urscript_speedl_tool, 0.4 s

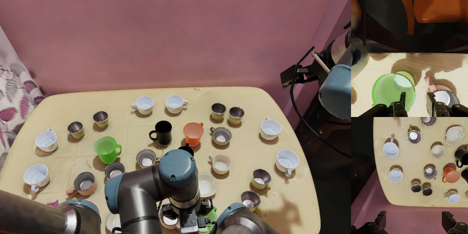R 315 443 473, -4 88 48, -100 0 -7, 88. L 41 767 253, 11 99 0, -99 11 -9, 36. Camera 880, 0 77 64, 100 0 0

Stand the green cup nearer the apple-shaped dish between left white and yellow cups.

speedl(in_tool([0.000, 0.000, 0.000, 0.00, 0.00, 0.00]), a=5) # right
rq_move(0) # right
speedl(in_tool([0.000, 0.000, 0.026, 0.00, 0.00, 0.00]), a=5) # left
rq_move(149) # left
